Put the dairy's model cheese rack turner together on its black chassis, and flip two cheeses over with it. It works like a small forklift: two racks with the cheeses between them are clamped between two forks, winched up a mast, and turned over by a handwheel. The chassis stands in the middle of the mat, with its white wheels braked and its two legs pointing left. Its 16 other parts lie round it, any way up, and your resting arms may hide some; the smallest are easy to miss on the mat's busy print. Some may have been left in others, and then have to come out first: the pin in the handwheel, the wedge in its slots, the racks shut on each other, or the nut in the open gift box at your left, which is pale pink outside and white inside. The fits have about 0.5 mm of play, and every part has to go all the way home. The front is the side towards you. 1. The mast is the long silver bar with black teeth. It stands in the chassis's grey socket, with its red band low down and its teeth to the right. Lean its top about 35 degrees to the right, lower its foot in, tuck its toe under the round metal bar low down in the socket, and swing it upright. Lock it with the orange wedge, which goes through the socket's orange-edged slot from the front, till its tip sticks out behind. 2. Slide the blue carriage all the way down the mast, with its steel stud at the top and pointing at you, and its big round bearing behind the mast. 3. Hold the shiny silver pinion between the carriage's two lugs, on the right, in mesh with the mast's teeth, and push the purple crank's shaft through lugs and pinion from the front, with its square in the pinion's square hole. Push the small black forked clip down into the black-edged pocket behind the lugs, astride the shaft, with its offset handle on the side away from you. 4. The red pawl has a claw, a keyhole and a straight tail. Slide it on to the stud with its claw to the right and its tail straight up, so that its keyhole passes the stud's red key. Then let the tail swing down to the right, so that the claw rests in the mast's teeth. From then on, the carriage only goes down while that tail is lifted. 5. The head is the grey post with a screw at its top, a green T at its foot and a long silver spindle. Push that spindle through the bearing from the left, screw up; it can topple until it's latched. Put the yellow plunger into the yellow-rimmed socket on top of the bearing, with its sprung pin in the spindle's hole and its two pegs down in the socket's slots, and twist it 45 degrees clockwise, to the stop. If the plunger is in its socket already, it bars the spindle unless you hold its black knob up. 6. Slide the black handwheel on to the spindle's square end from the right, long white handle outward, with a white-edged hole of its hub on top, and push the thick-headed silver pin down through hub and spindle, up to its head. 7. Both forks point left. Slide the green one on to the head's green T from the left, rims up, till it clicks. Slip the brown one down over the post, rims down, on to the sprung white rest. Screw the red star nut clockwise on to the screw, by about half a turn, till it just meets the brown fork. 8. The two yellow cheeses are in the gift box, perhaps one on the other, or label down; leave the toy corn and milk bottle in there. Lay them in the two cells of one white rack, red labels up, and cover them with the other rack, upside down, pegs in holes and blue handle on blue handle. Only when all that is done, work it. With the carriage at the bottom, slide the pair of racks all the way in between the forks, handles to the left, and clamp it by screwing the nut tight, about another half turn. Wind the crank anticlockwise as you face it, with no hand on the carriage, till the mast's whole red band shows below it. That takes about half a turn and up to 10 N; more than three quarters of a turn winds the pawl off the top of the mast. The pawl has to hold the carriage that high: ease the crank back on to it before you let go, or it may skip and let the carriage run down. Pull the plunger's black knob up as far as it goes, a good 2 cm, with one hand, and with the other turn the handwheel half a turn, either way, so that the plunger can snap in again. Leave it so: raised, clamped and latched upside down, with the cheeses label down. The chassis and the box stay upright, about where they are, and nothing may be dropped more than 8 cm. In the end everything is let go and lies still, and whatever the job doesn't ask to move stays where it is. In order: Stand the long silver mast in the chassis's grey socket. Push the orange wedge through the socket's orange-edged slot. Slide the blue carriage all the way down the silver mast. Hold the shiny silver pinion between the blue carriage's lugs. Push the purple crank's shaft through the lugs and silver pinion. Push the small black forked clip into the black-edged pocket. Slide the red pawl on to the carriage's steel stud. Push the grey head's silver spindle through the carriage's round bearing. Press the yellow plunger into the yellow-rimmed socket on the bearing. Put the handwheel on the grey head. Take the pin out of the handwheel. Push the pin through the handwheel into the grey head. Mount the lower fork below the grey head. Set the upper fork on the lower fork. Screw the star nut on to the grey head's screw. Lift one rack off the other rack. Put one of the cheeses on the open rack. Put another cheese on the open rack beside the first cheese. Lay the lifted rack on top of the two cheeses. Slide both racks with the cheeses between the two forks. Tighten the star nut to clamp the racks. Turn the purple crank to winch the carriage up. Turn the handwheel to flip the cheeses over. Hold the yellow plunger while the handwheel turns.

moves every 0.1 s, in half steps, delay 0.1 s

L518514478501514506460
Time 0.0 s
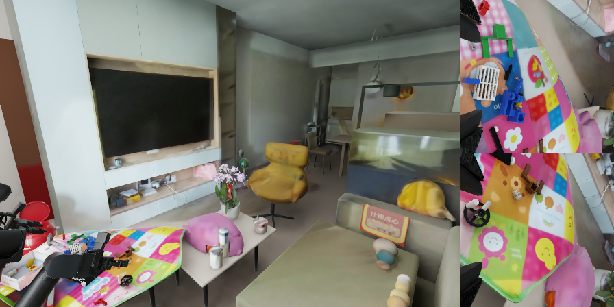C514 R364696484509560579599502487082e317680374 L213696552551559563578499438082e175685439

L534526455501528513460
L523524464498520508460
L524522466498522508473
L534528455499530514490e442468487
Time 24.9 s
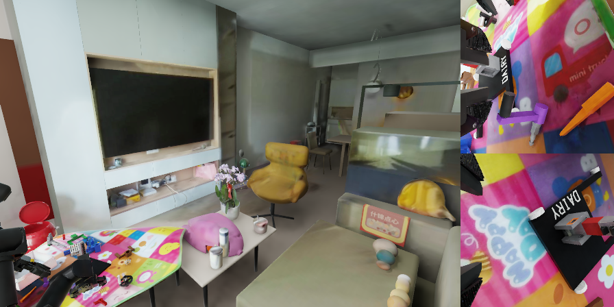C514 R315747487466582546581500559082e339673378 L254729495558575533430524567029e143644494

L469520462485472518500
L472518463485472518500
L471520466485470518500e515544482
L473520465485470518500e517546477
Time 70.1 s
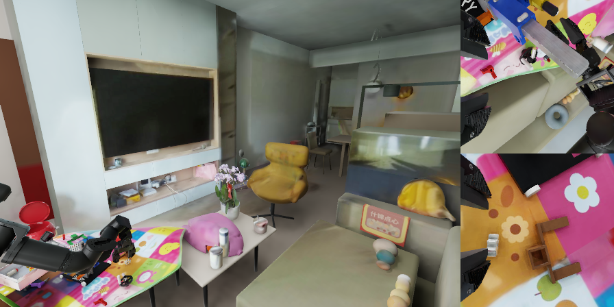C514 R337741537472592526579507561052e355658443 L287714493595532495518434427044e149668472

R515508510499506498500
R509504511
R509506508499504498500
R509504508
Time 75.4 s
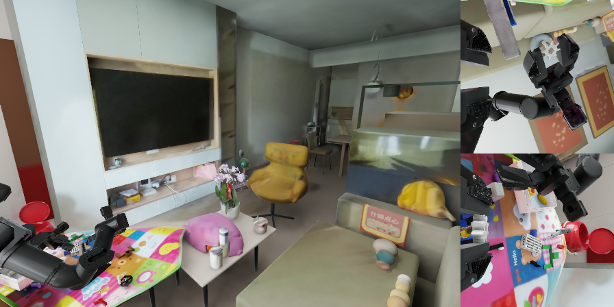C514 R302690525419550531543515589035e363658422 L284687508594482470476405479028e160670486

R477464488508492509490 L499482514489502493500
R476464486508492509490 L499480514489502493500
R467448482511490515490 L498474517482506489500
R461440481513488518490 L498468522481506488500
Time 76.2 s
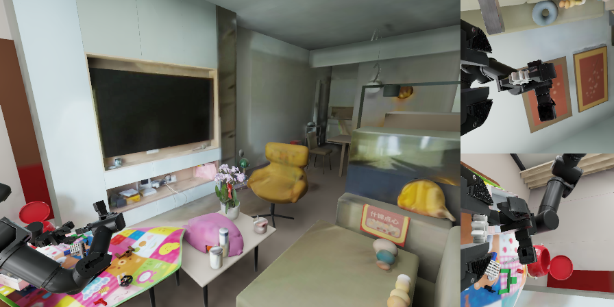C514 R290672519408530523528510596035e361661420 L283677513589464470463407501028e167672491

R475464489508492509490 L498482513489504493500
R479470491507494508490 L499484510492502493500
R488484495503496505490 L501494506
R496494498 L499490507494502497500
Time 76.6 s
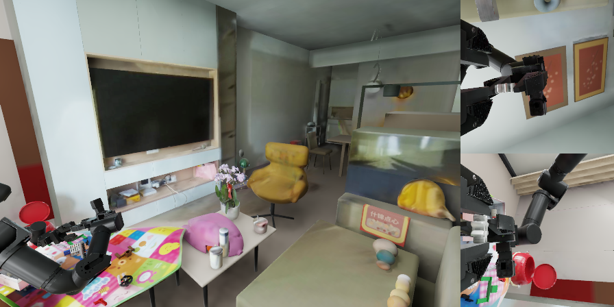C514 R286667517405525520523508597035e360662421 L283675515586459471459409507028e169672493

L499484510491504496500
L500484512492502493500
L500486509493502495500
L499490507494502497500
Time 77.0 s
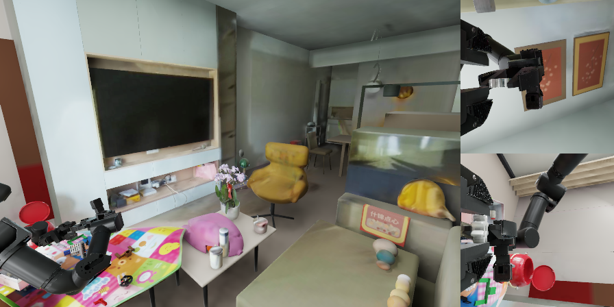C514 R286666517405524520523508597035e360662421 L283672517584454472456411514028e171672494

L499490507495502496500
L499490507494502497500
L499490507494502497500
L500494504
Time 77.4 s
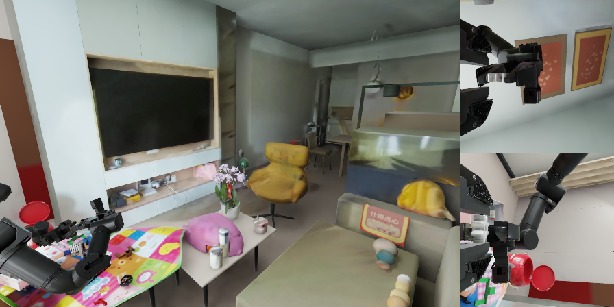C514 R286666517405524520523508597035e360662421 L283670518583451473454413518028e173672495

L501496502
hold
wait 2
L514492497
L524488493
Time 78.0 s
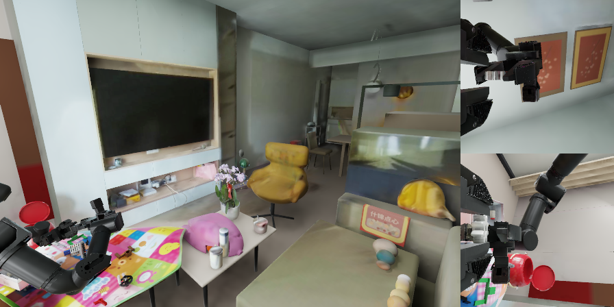C514 R286666517405524520523508597035e360662421 L284669518583451473454413518028e173673495

L519488494
L516488496
L520486495
L518486495
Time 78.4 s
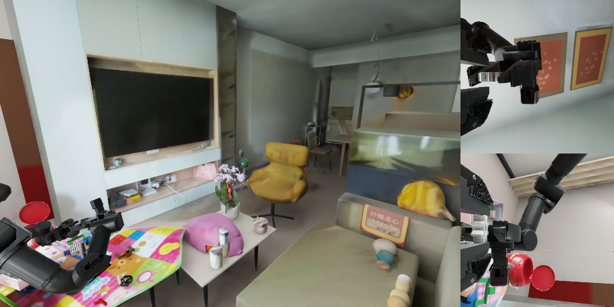C514 R286666517405524520523508597035e360662421 L288667517583451473454413518028e175673495

L511492496
L510494497
L510494497
L510494497
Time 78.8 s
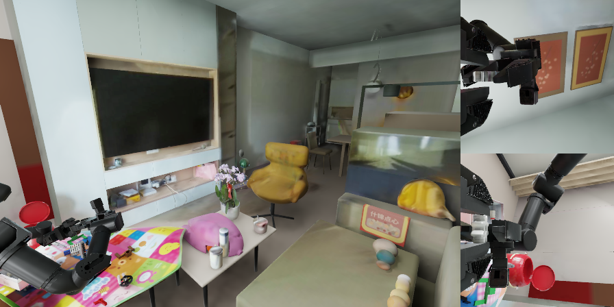C514 R286666517405524520523508597035e360662421 L290666516583451473454413518028e176674495

L506496499
L503496501499500498472
L501498502499500498472
L500500500499500498481
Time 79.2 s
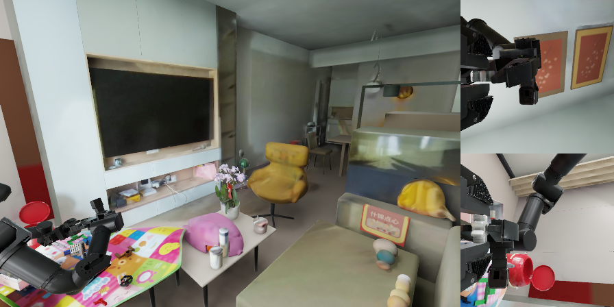C514 R286666517405524520523508597035e360662421 L291665516582450473454413519013e177674495

L500500500500500500487
L500500500500500500487
L500500500500500500487
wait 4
R500500500500500500515
R500500500500500500515
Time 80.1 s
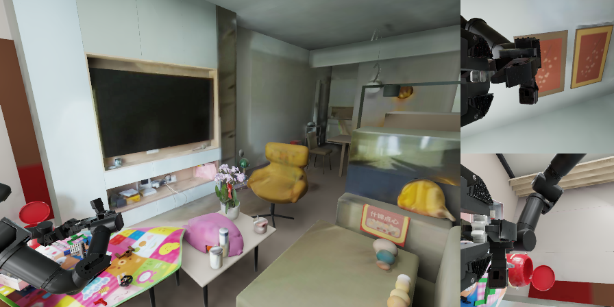C514 R286666517405524520523508597036e360662421 L291665516582450473454414519014e177674495

R500500500500500500513
R500500500500500500506
hold
hold
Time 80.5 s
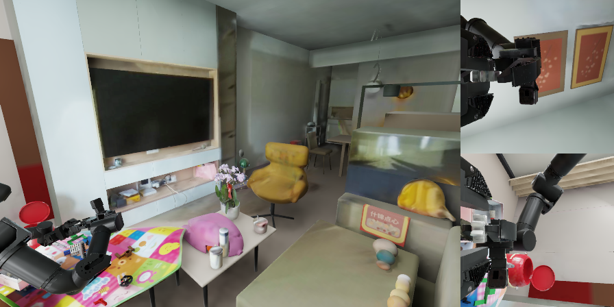C514 R286666517405524520523508597049e360662421 L291665516582450473454413519014e177674495

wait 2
R520496495
R539492492
R536494495
R535472494
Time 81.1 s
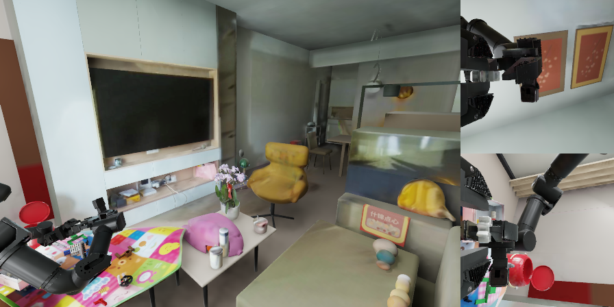C514 R291665516405524520523507597049e362660419 L291665516582450473454414519014e177674495

R547448489
R536460495
R512488500
hold
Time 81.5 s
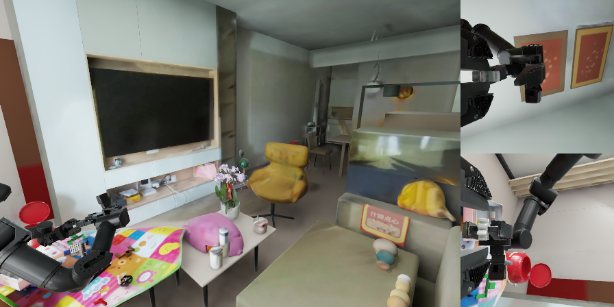C514 R297658515405524520523507597049e365657419 L291665516582450473454414519014e178674496

hold
R498504497509498488500 L499498498510510497490
R498508497518494476500 L499498498522522494490
R497504495521492472500 L503496501528524496490
R495506496520492470500 L504496500530522499490
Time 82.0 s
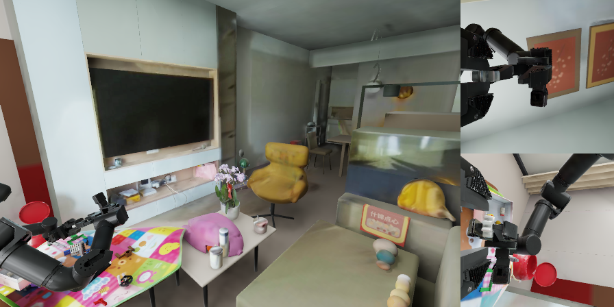C514 R297659515409535521520495598049e366655419 L290665515576452457453413514014e182670502

R495506496520492470500 L503500498531520503490
R496504493521492472500 L505498497533516506490
R496506493521492472500 L503498498535508510490
R497506495521492472500 L501498497535502510490
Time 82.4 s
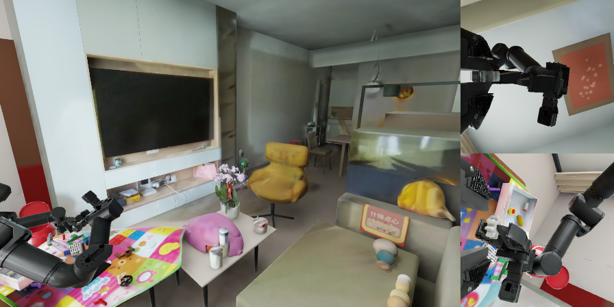C514 R296661514417550523512476596049e368652419 L290665515573467440457410497014e186663510

R495502496512496484500 L500500500536496512490
L500500500536494512490
L497496502519496505490
L497496499
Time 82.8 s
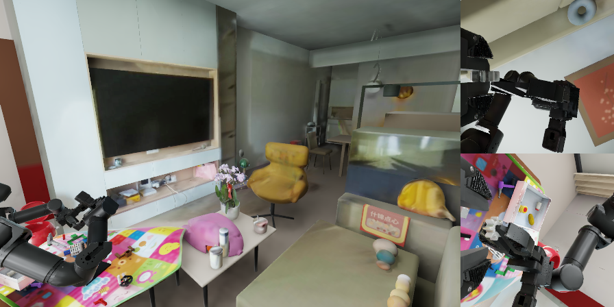C514 R296661514420555524508470595049e369650419 L290665515576486436464410476014e182659512

L501502497
L502502499
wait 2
R488508502
R478514506
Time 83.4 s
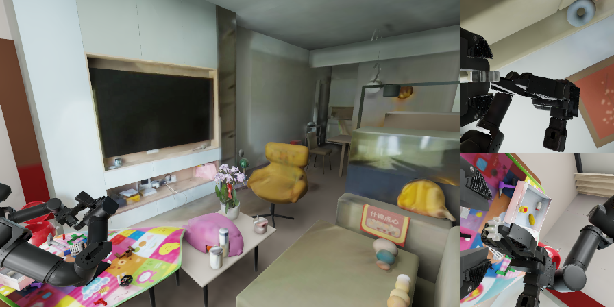C514 R295662514420555525509470595049e368651419 L290665515576486437464410476014e182659512

R479512503
R483508503
R484508504
R484508504
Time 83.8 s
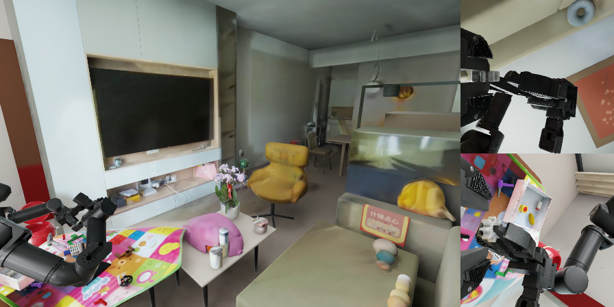C514 R292664515420555524509471595049e368652420 L290665515576486437464410476014e182659512

R486508503
R488506502
R488506502
R489506504
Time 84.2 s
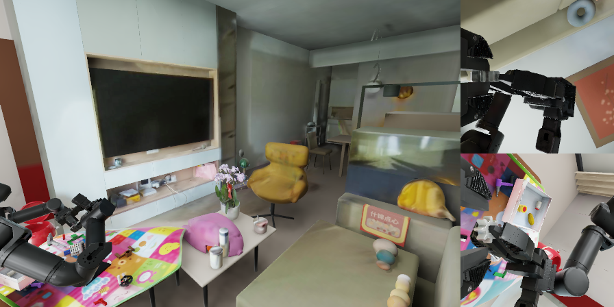C514 R290665515420555524509471595049e367653421 L290665515576486437464410477014e182659512

R489506504
R494502501
R497500499502500499460
R498500501502500499460
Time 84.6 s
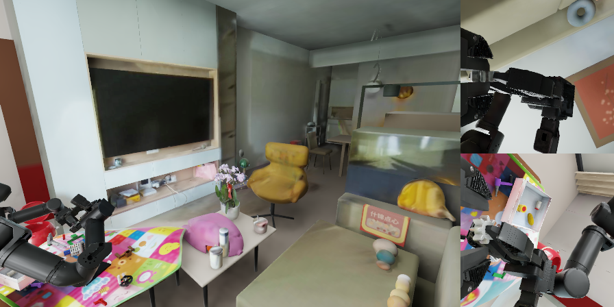C514 R288666516420555524508470595041e366654422 L290665515576486437464410477014e182659512

R500500500500500500460
R500500500500500500464
R500502500500500500464
R500500500500500500464
